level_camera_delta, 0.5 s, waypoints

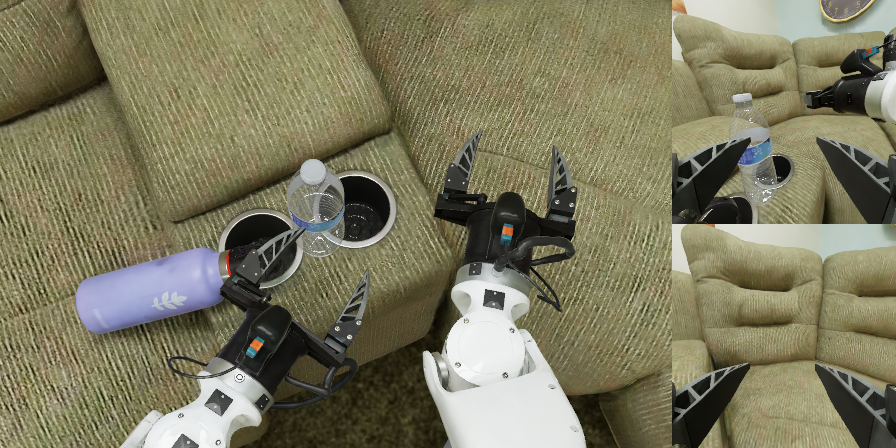R 200 876 389, 23 11 97, 97 -5 -22, 81. L -8 887 268, 55 12 82, 82 7 -56, 81. Camera 1039, 0 94 33, 100 0 0

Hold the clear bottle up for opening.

L473507529465459504500
